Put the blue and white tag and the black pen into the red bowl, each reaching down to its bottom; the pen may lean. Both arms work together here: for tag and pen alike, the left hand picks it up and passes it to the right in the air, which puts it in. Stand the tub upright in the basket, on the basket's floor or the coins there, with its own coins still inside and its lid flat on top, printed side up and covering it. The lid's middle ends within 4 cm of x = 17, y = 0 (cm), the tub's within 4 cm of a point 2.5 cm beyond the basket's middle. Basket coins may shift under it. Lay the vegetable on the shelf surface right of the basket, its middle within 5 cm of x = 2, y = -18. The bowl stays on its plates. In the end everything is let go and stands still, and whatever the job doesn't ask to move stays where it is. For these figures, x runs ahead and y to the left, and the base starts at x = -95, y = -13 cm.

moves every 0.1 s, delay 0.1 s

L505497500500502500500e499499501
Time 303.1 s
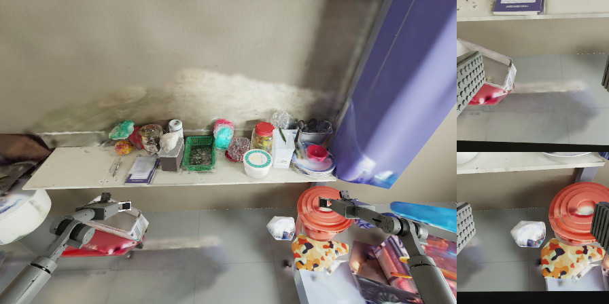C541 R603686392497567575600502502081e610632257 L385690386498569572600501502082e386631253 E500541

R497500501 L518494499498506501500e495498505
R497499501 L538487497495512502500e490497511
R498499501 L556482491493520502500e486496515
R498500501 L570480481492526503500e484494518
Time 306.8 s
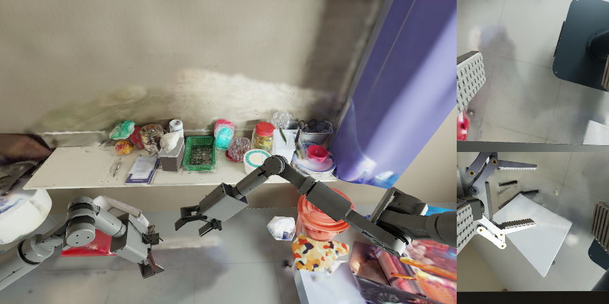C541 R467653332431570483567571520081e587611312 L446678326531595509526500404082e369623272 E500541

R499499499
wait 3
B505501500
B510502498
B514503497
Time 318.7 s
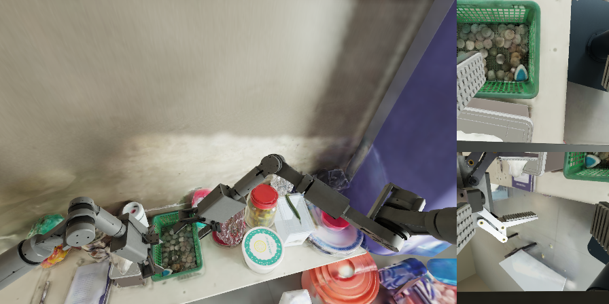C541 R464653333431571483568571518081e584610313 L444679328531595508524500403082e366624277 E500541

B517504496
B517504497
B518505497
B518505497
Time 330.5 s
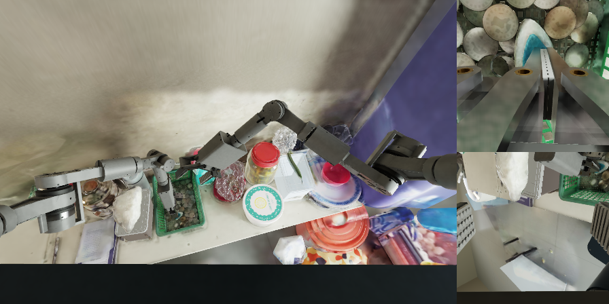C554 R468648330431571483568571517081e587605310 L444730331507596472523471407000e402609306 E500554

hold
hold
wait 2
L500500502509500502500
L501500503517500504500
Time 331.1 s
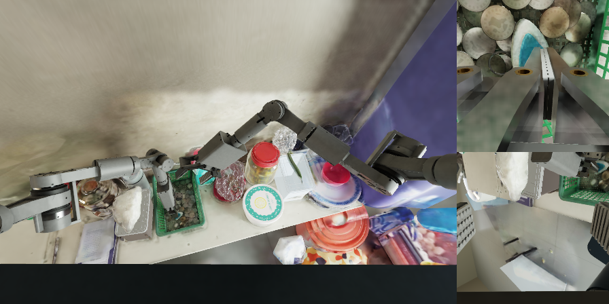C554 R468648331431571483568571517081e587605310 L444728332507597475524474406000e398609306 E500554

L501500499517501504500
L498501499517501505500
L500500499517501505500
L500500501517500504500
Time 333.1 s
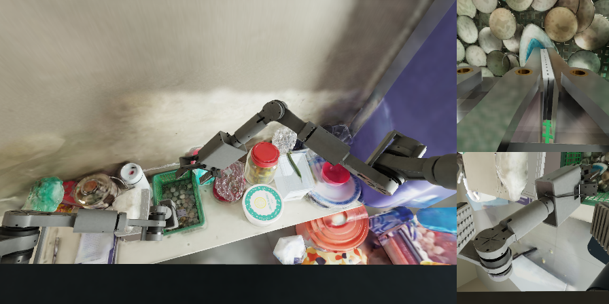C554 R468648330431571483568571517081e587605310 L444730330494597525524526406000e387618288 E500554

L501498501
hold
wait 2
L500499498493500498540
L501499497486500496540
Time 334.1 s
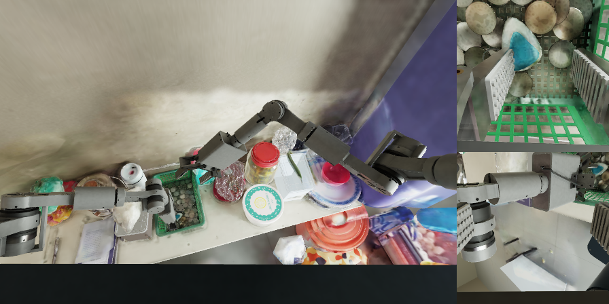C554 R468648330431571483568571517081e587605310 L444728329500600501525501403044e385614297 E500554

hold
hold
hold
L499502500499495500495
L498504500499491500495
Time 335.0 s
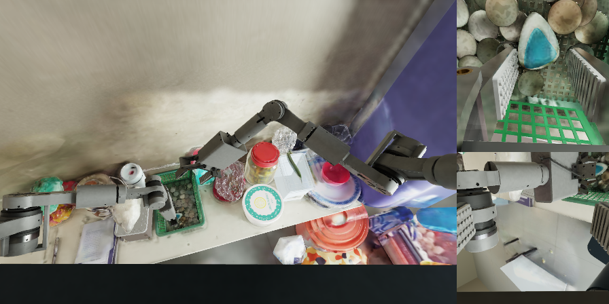C554 R468648330431571483568571517081e587605310 L442730329499600500537500407039e386614296 E500554

L499504500500496500500
L500503500500497500500
L500503500500498500500
L500503499
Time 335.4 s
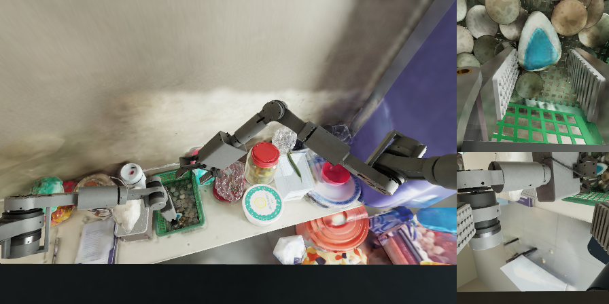C554 R468648330431571483568571517081e587605310 L442732330500600500541500409039e387615295 E500554

L500503499
L501503499
L501502498
L502501497
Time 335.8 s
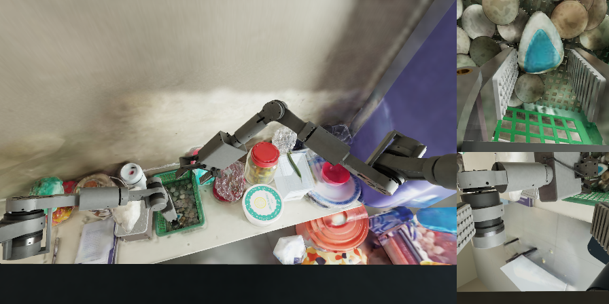C554 R468648330431571483568571517081e587605310 L442733329500600500542500409039e388615295 E500554

L502500496
L501500497
hold
hold
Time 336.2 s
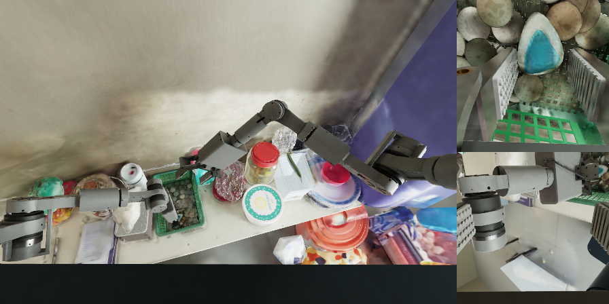C554 R468648330431571483568571517081e587605310 L443733329500600501542501409039e388615294 E500554

hold
hold
L500500500500499500461
L500500500500500500461
L499500499500499500469
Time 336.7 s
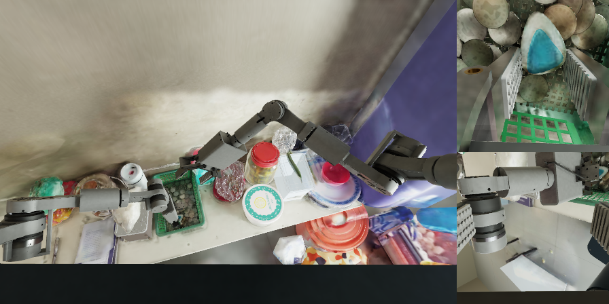C554 R468648330431571483568571517081e587605310 L444733328500600500542500409032e388615294 E500554

L500499500500500500469
L499500500500500500469
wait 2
L500497500
L500494500
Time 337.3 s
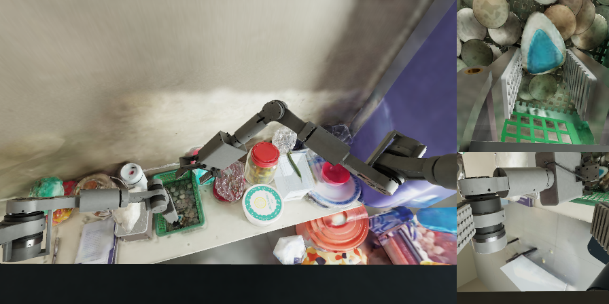C554 R468648330431571483568571517081e587605310 L444733328500600500542500409032e388615294 E500554

L500490501
L500486501
L500486501
L500490501
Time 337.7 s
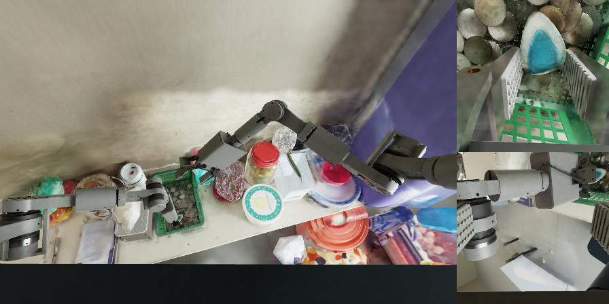C554 R468648330431571483568571517081e587605310 L444728327500600500542500409032e386615295 E500554

L500496501
hold
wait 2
L502497501500500498490e496499499
L506492501501501494490e486498497
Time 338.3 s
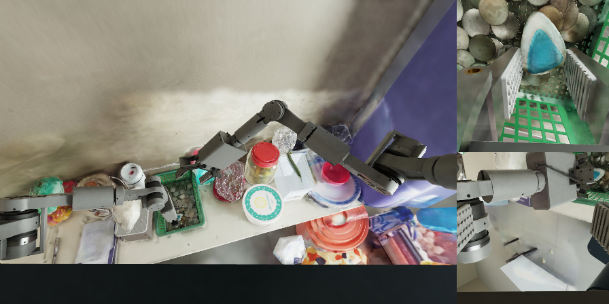C554 R468648330431571483568571517081e587605310 L444727327501600500542500409032e384614295 E500554

L510484501501501489490e473495495
L513473501502502484490e462492492
L513461504504502481490e453489488
L513448505506503479490e450485485
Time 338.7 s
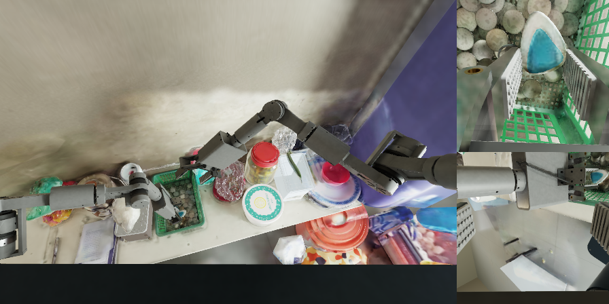C554 R468648330431571483568571517081e587605310 L451715328525597503538493408032e369611292 E500554

L511437507508504478490e448481482
L508428506509504479490e449478481
L506423503510504481490e453475482
L505426500510504483490e459475483
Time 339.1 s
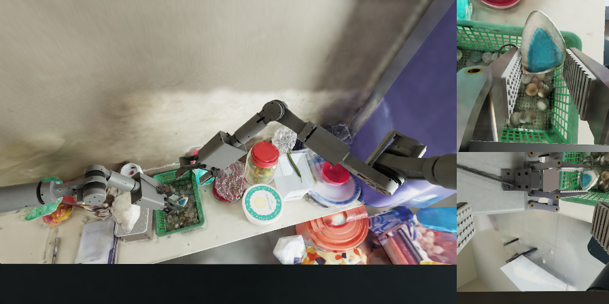C554 R468648330431571483568571517081e587605310 L456688330552585511531494405032e351604286 E500554

L502434498509504487490e467476485
L501448496507503491490e476481489
L500470497504502495490e486488493
L500489499502501498490e494495497
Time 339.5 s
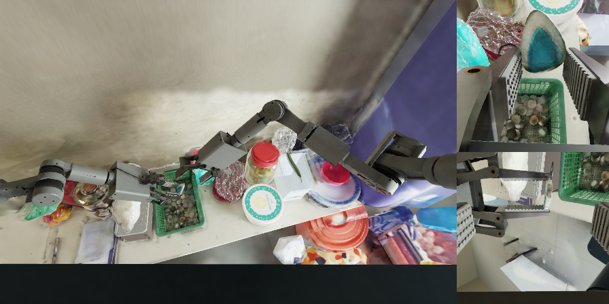C554 R468648330431571483568571517081e587605310 L459662329568571517525500403032e338596280 E500554

L499498500
hold
hold
hold
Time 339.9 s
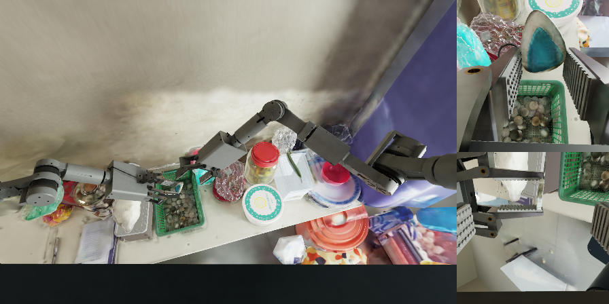C554 R468648330431571483568571517081e587605310 L458661329568571518524501403032e337594280 E500554

hold
R498504501500500500460
R495507501500500500460
R494507500500500500460
R494506500500500500476
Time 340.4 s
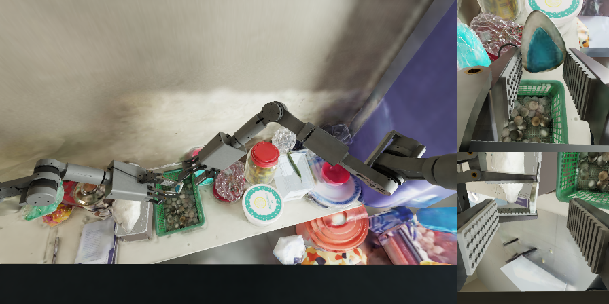C554 R467650331431571483569571517033e586605310 L458661329568571518524501403032e337594280 E500554

R495505500500499500495e498494506
R497504500e501493507
R498504500
R497504500
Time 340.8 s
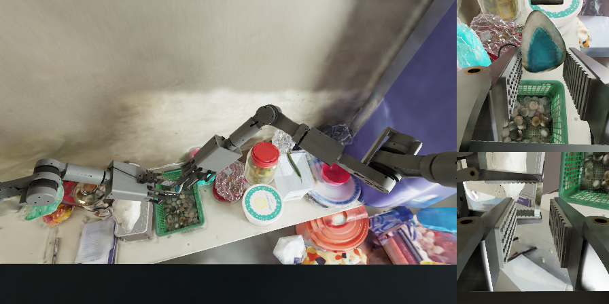C554 R465652330432571482568571517026e585604311 L458661329568571518524501403032e337594280 E500554

R497504500
R497504499
R497503499
R497503499e501494506
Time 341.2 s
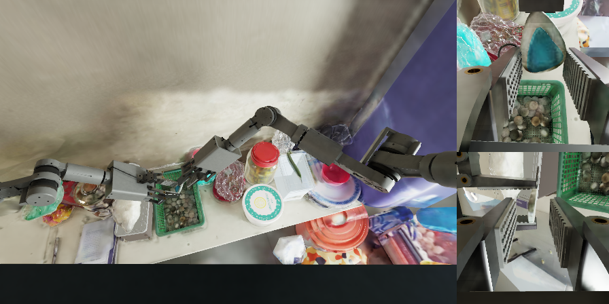C554 R464654331432571482569571517026e584603311 L458661329568571518524501403032e337594280 E500554

R497502499e502493507
R499503500
R498503500
R497503499
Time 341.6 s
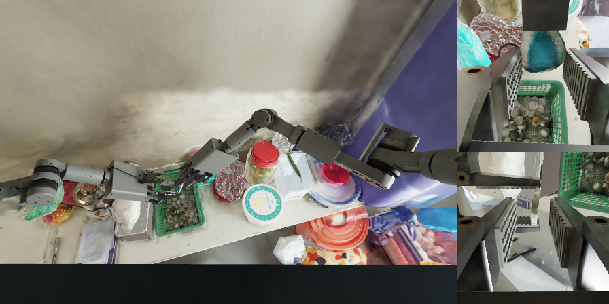C554 R463655330432571482569571518026e584602312 L458661329568571518524501403032e337594280 E500554

R497503499
R497503499
R497502499e500495505
R498502499e501494506
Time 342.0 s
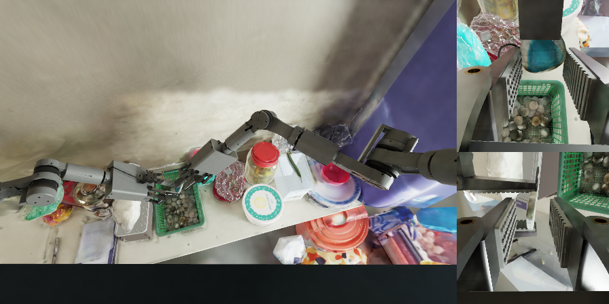C554 R462656330432571482569571517026e583602312 L458661329568571518524501403032e337594280 E500554

hold
hold
hold
hold
R500500500500500500474
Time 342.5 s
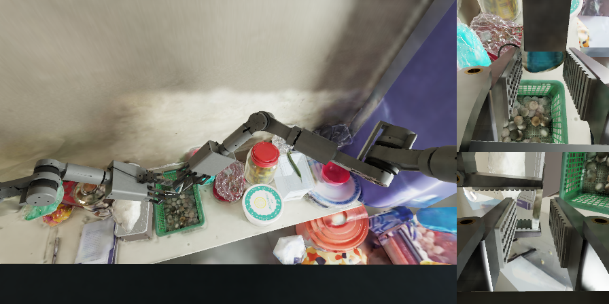C554 R461657330432571482568571518026e583601313 L458661329568571518524501403032e337594280 E500554

R500500500500500500474
R500500500500500500485
R500499500501499500495
R500500500501499500495
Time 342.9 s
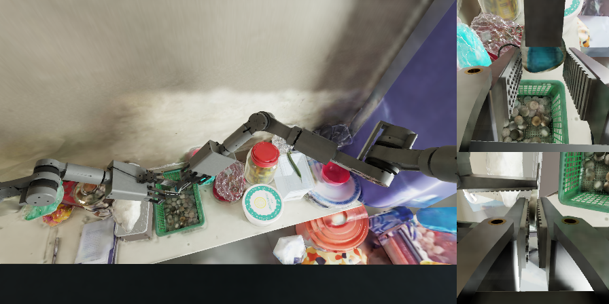C554 R461657330432571482569570516005e583601313 L458661329568571518524501403032e337594280 E500554

R499499500501500500495
hold
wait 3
L500500500500500500525
L500500500500500500525
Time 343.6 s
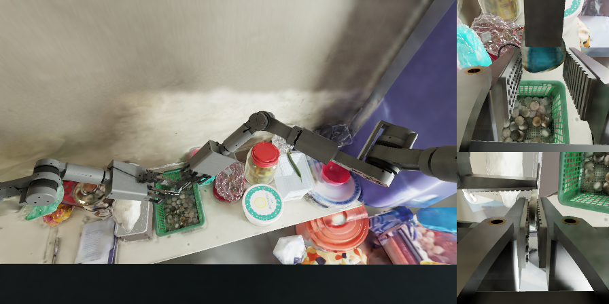C554 R461657330432571483569570517005e583601313 L458660329568571518524501403033e337594280 E500554

L500499500500500500523
L500500500500500500508
hold
hold
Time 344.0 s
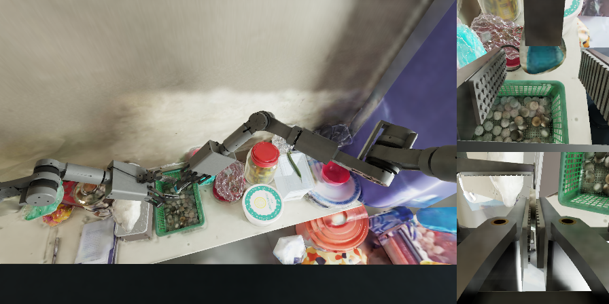C554 R461657330432571483569570518003e583601313 L458661329568571518524501403055e337594280 E500554

hold
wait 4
R508502504e504501500
R530507515501501496497e516503500
R559512529504502491497e530505500
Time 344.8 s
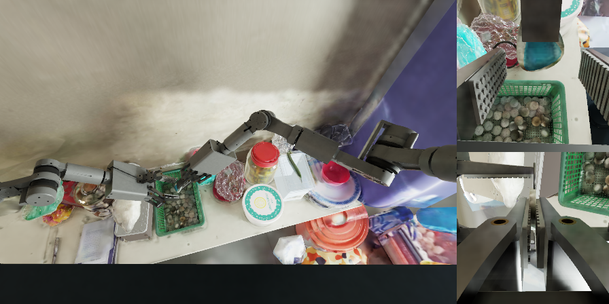C554 R463656331432572483569570518003e586601313 L458661329568571518524501403055e337594280 E500554

R588518540506504487497e545507497
R614521548507507482497e556505495
R634519548508509478497e562503491
R647512544509510475497e564499488
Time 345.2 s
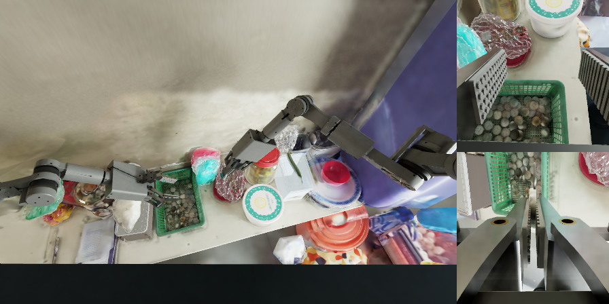C554 R513665351454589496587546517003e608603310 L458661329568571518524501403055e337594280 E500554

R652504536509512474497e563495486
R645494527508512474497e558492485
R627487517507511476497e548489487
R596485509506509482497e537490488
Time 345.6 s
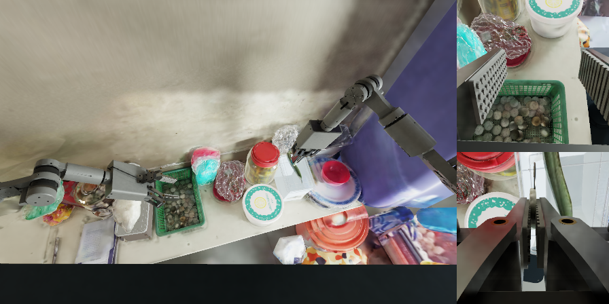C554 R568665362488599511599511506003e629602306 L458661329568571518524501403055e337594280 E500554

R557489503503505489497e522494492
R521495501501502496497e508497497
R503499500
hold
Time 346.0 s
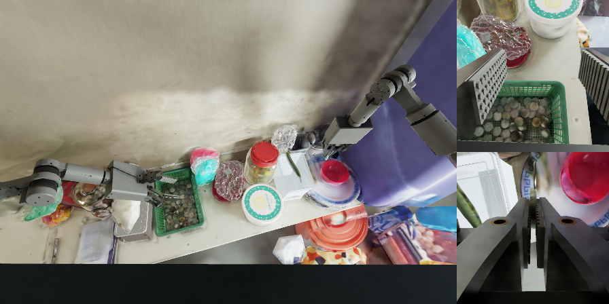C554 R590661364504599516600497499003e638599303 L458661329568571518524501403055e337594280 E500554

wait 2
R505507505500501499497e499502498
R519528518501504497497e496507494
R538553525502507493497e492514488
R555570520501507489497e489517485
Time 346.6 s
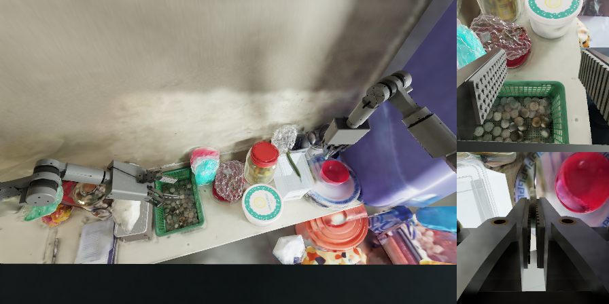C554 R598672372509598518599492493003e636602301 L458661329568571518524501403055e337594280 E500554

R562574507499504487497e488517485
R557563495497501487497e489514487
R537541491497500491497e492509492
R513516494498500497497e497503497
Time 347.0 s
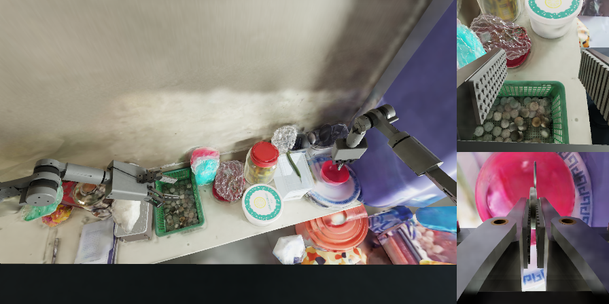C554 R621697372527595515596475490003e633607296 L458661329568571518524501403055e337594280 E500554

R501502498
hold
hold
hold
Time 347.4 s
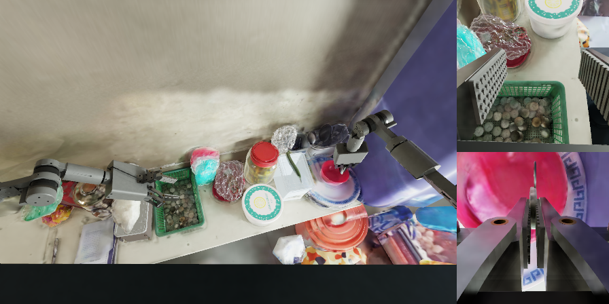C554 R623700371528595514596473491003e632608295 L458661329568571518524501403055e337594280 E500554

hold
R500505502e497501500
R498519505501501500497e489503503
R495533505e481505505
R493539503e477505506
R493536499e478504506
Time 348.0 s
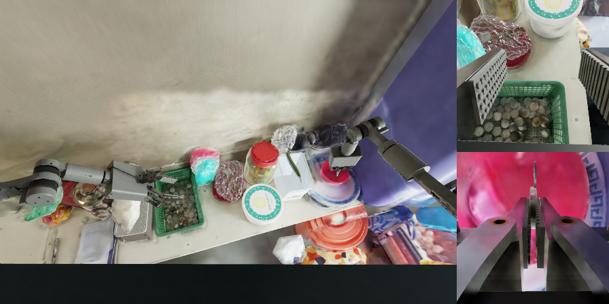C554 R621710373528595515596474489003e627610296 L458661329568571518524501403055e337594280 E500554

R495523498e485503504
R497508499e493501502
R499501499
hold
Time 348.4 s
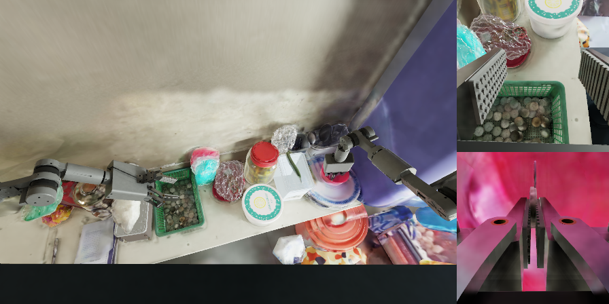C554 R620718372528595515596474489003e622611297 L458661329568571518524501403055e337594280 E500554

hold
hold
R500500500499499500533
R500500500499499500533
R500500501500500500528
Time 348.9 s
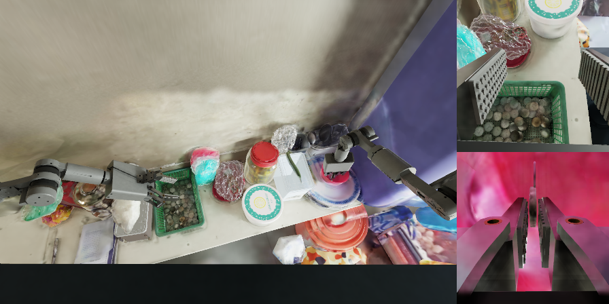C554 R620718373528595515596474491017e621611298 L458661329568571518524501403055e337594280 E500554

R499500500500500500509
hold
hold
hold
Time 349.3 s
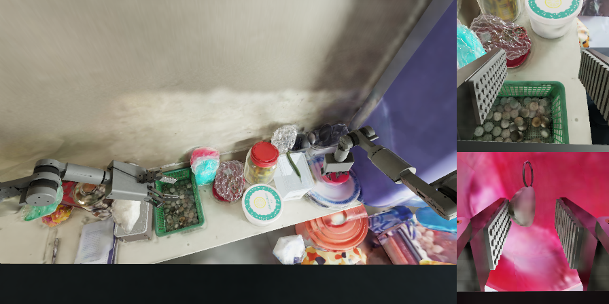C554 R620718373528595515596474491034e622611298 L458661329568571518524501403055e337594280 E500554

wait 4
R500495502e502499500
R498483507501502502500e507497501
R496468512502503504500e514493503
R494454514502503505500e519490504
R492444511502503505500e522487505
